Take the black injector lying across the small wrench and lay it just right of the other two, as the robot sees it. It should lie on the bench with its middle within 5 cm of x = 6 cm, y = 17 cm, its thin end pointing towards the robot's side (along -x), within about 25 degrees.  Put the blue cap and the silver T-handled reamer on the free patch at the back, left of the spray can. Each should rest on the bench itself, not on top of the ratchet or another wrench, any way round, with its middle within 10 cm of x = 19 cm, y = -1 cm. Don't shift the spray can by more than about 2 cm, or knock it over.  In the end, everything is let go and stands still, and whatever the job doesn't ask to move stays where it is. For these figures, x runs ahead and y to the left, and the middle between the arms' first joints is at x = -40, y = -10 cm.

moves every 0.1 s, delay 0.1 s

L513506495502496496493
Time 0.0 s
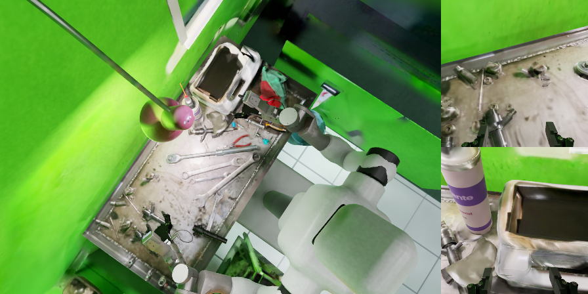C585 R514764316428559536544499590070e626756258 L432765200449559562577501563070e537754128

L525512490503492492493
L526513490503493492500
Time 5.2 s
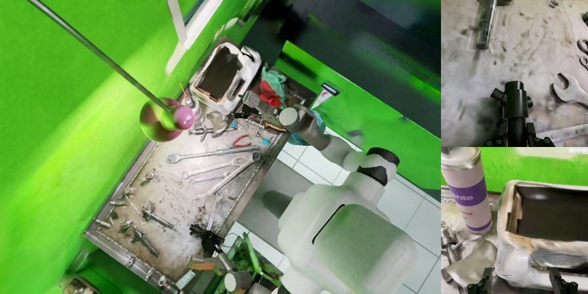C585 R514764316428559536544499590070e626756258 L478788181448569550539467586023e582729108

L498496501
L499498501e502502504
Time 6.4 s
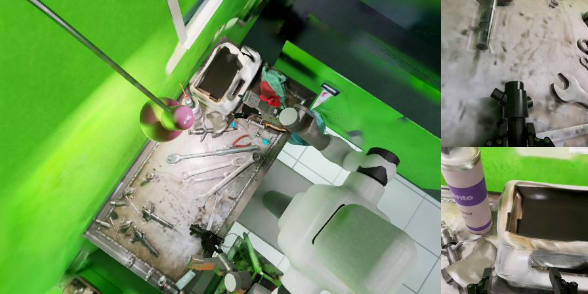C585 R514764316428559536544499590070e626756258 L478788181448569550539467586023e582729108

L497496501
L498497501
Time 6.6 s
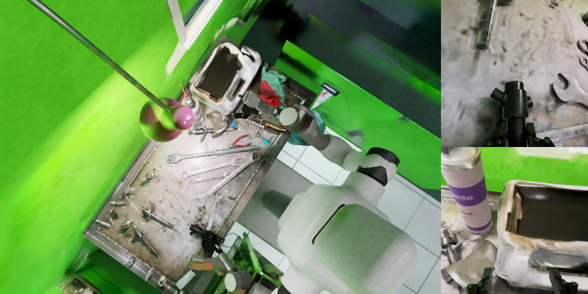C585 R514764316428559536544499590070e626756258 L478788181448569550539467586023e582729108

L499497501e502502503
L500498501e504503506
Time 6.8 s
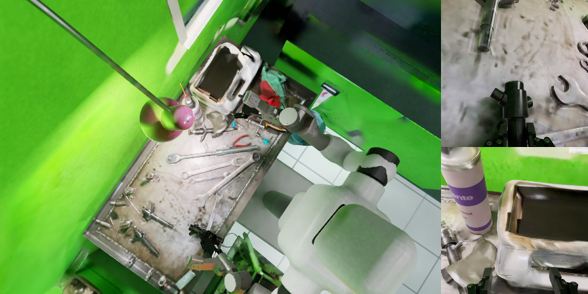C585 R514764316428559536544499590070e626756258 L478788180447569550539467586023e582729108

L500498501e504504507
L498497501
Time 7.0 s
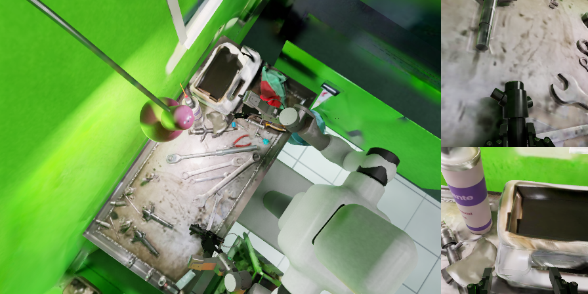C585 R514764316428559536544499590070e626756258 L478788181448569550539467586023e582729108

L498497501
L500498501e502502504
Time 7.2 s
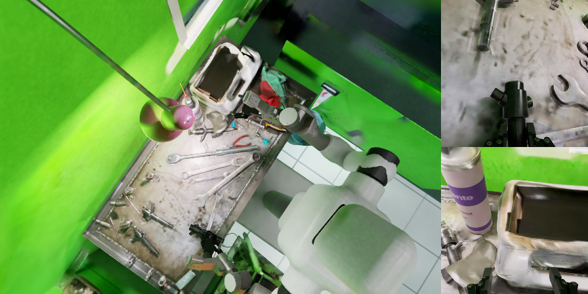C585 R514764316428559536544499590070e626756258 L477787180447569550539467586023e582729108

L500498501e504502505
L500498501
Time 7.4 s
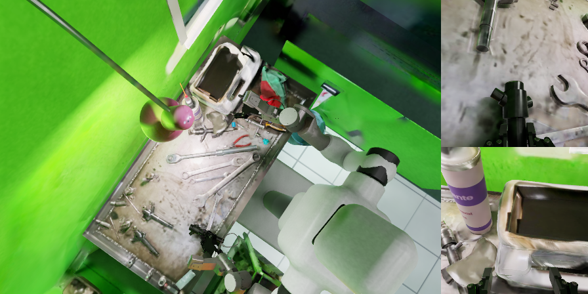C585 R514764316428559536544499590070e626756258 L478788181448569550539467586023e582729108

L499497501
L500498501
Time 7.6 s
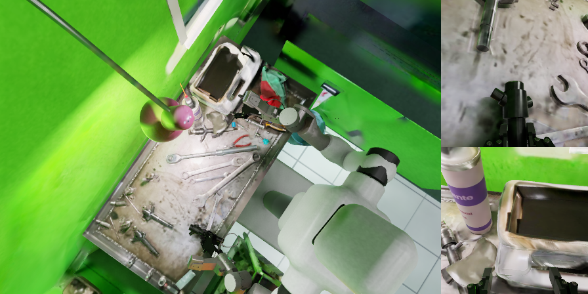C585 R514764316428559536544499590070e626756258 L478787180447569550539467586023e582729108

L500498501
L489498512500502500490
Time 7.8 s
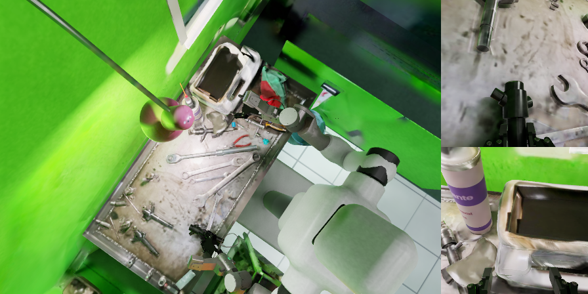C585 R514764316428559536544499590070e626756258 L477787180447569550539467586023e581729108

L479498522499504500490
L471496528501505502490
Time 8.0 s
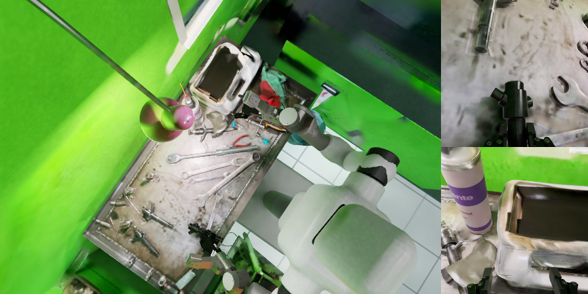C585 R514764316428559536544499590070e626756258 L474788184449570550541468585023e576733108

L478496520501503502490
L479498519500503501490
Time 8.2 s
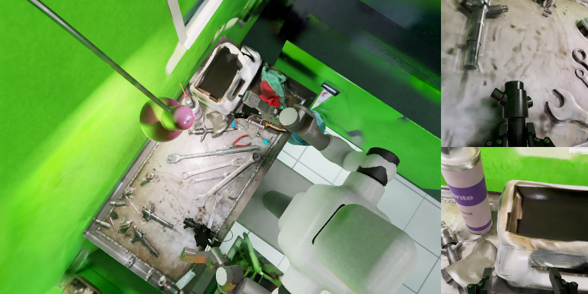C585 R514764316428559536544499590070e626756258 L469787188450569552543468584023e570738110

L476499524500504500490
L471497528501504501490
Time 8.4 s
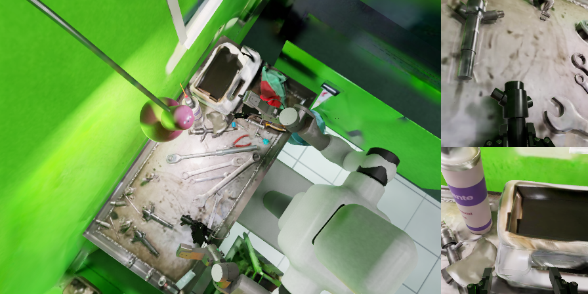C585 R514764316428559536544499590070e626756258 L467787191451569553545468584023e566741112

L478496519
L479497519501503500490
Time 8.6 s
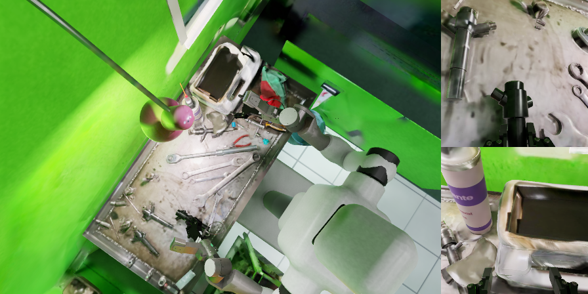C585 R514764316428559536544499590070e626756258 L461787197452569555547468582023e558746115

L476499523500504500490e462511509
L471497527500504501490e455510510
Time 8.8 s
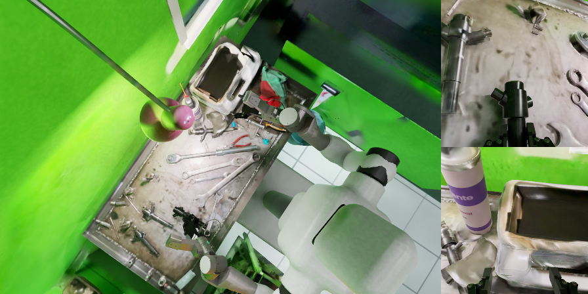C585 R514764316428559536544499590070e626756258 L457787201454569556549467581023e552749117

L479497519500503501490
L479498519500503501490
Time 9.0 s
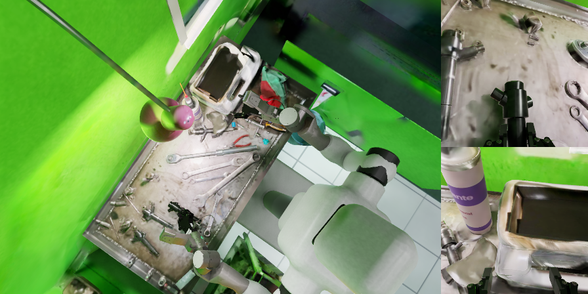C585 R514764316428559536544499590070e626756258 L452786206455569557551468580023e545750119

L478500521500503500490
L477499521501503500490e465500507
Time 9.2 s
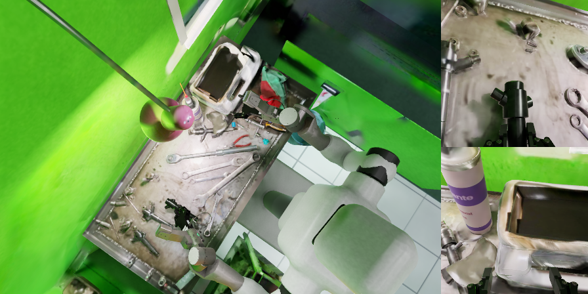C585 R514764316428559536544499590070e626756258 L450787208456569557552468579023e541751121

L481498518501503500490e468496501
L486500510
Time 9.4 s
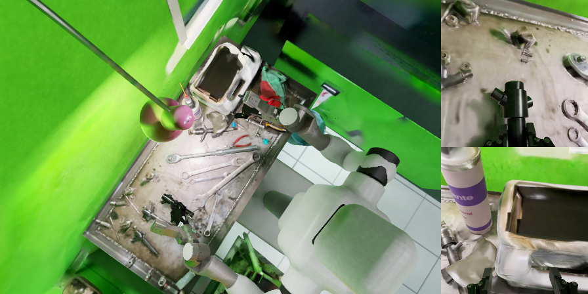C585 R514764316428559536544499590070e626756258 L446787212458569559554467578023e535751122

L491504507
L494508504
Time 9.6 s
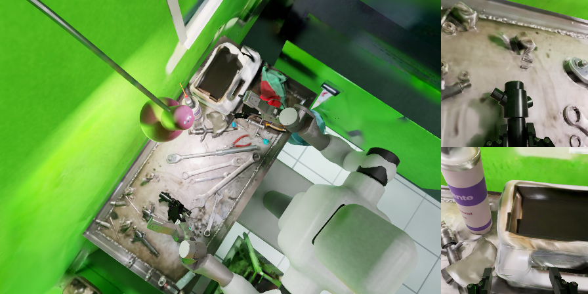C585 R514764316428559536544499590070e626756258 L443787215458569559555467577023e531751123

L495509503e491496495
L496507503e491495494
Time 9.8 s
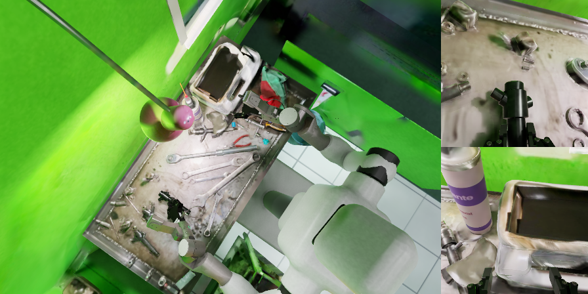C585 R514764316428559536544499590070e626756258 L443789215458569559554467577023e530750123

L497506501
L497506502
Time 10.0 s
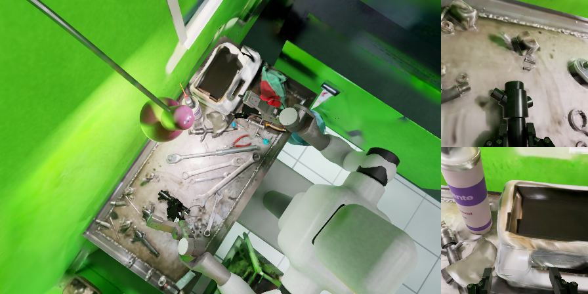C585 R514764316428559536544499590070e626756258 L442791216458569559555467577023e528749122

L497505502
L496505502
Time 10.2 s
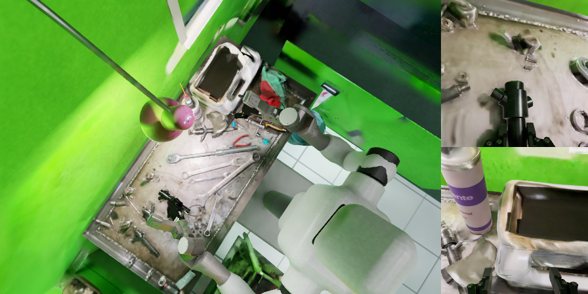C585 R514764316428559536544499590070e626756258 L442792216458569559555467577023e528749122

L497503502
L497501501
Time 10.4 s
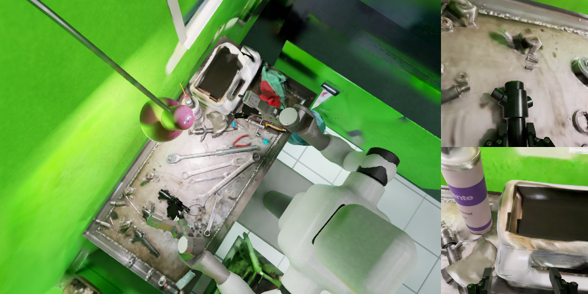C585 R514764316428559536544499590070e626756258 L442793216458569559555467577023e528749122

L498500500e496497497
Le496497497
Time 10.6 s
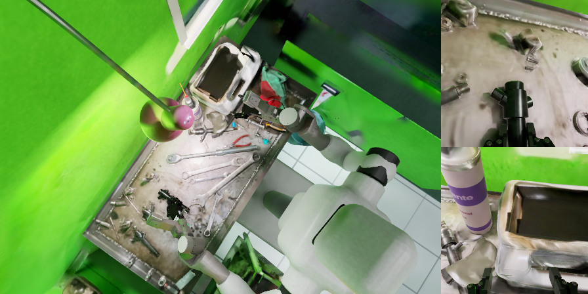C585 R514764316428559536544499590070e626756258 L441793216458569559555467577023e527749122

hold
hold
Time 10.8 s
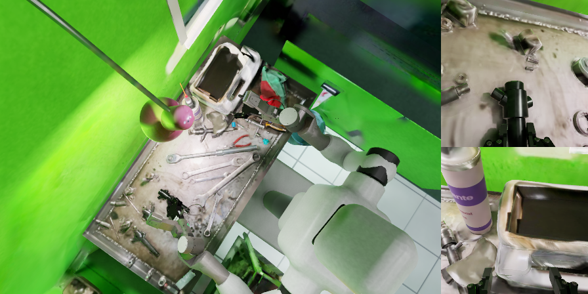C585 R514764316428559536544499590070e626756258 L441793216458569559555467577023e527749121

hold
L499500500500501500518
L499500500500501500518
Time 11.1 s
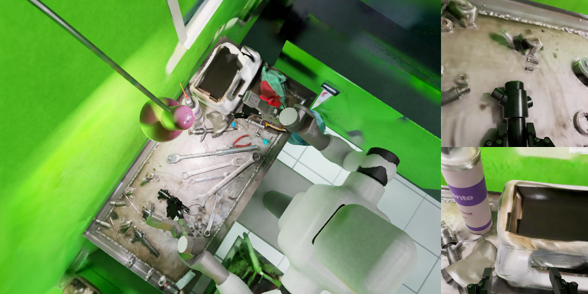C585 R514764316428559536544499590070e626756258 L441793216458569559555467577024e526749121

L500500500500500500515
L501502500
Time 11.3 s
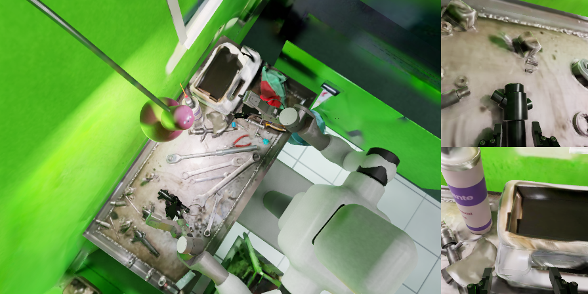C585 R514764316428559536544499590070e626756258 L441792217458568560555467577038e526748121

L502502500
L502502500
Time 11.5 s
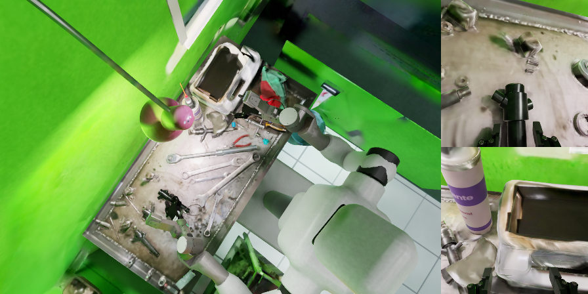C585 R514764316428559536544499590070e626756258 L441792216458568559555467577039e526748121

L502502500
L505483496
L508465491
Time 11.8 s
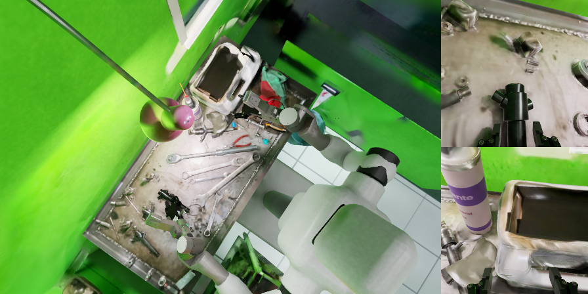C585 R514764316428559536544499590070e626756258 L442791216459569559555467577039e526748121

L509455486
L512457482
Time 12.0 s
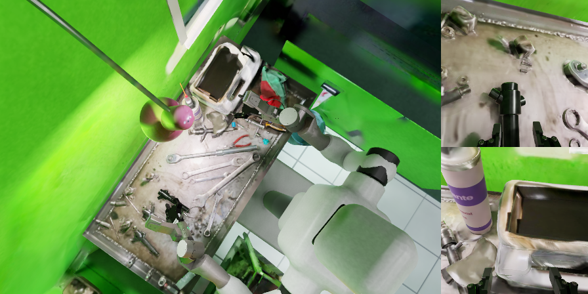C585 R514764316428559536544499590070e626756258 L443784214459569559555467577039e528748120

L508475488e502493487
L501492495e497493489
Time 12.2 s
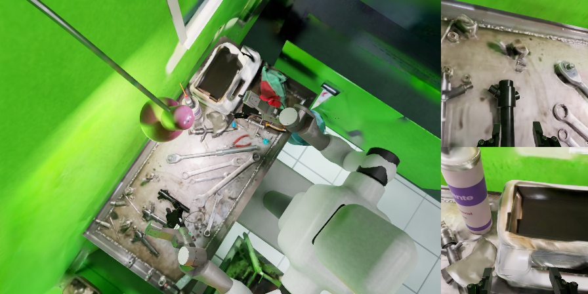C585 R514764316428559536544499590070e626756258 L445776211458569560555467577039e529748118

L500502497
L501502499
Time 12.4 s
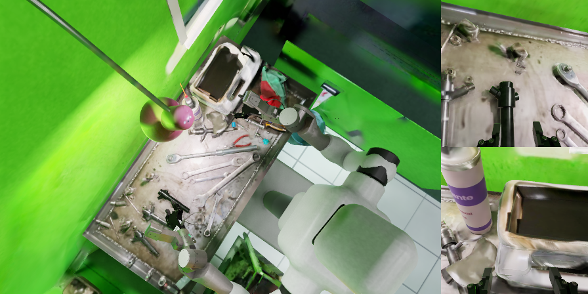C585 R514764316428559536544499590070e626756258 L445775211458568560555467577039e529747117

L501502499
L501502499
L501502499
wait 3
R511508493499500498490
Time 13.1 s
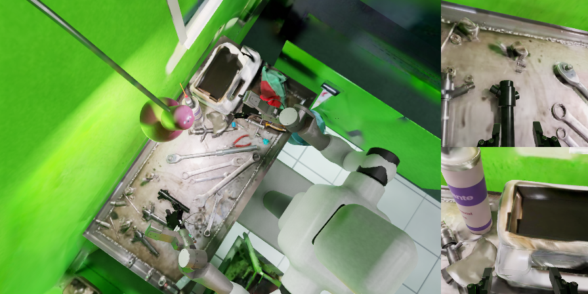C585 R514764316428559536544499590070e627756257 L445775210458569560555467577039e529747116

R522516486498499496490
R524518486498499495493
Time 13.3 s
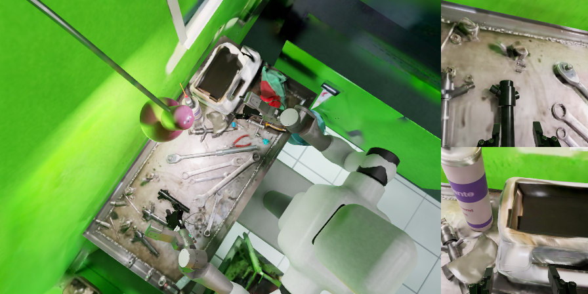C585 R518767314429561535543499590062e630755256 L445775210458569559555467577039e529747116

R525518486498499495488
R527518484497499495489
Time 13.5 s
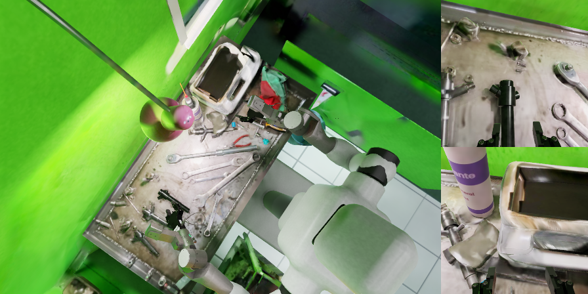C585 R522770311431564534543499590057e635754253 L445775210458569559555467577039e529747116

R525517485497500496493
R525518485498500496488
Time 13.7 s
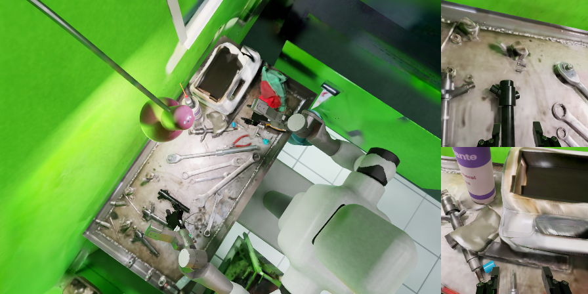C585 R526772309432566532543500590051e638753251 L445775210458569559555467577039e529747116

R525518485498499495489
R524517486498499495493
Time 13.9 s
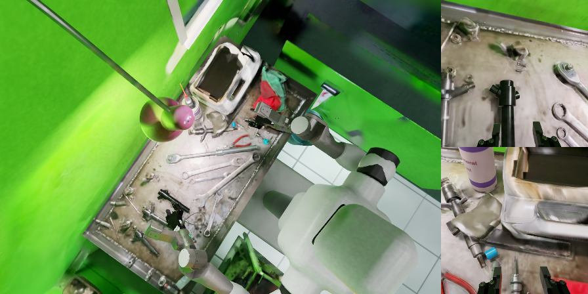C585 R530776306434568531542500591044e642751249 L445775210458569559555467577039e529747116

R515510492499500497500
R512509493499500498489
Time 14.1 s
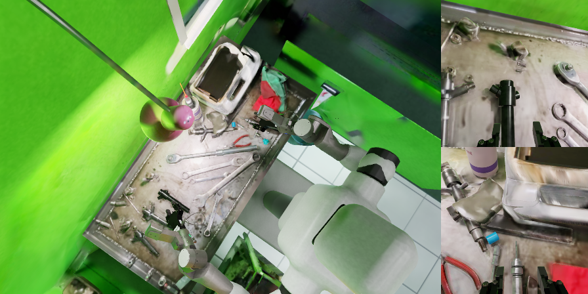C585 R534779303435570530542500591041e646749247 L445775210458569559555467577039e529747116

R512508493499500498489e513492499
R513508493499500497493e513492500
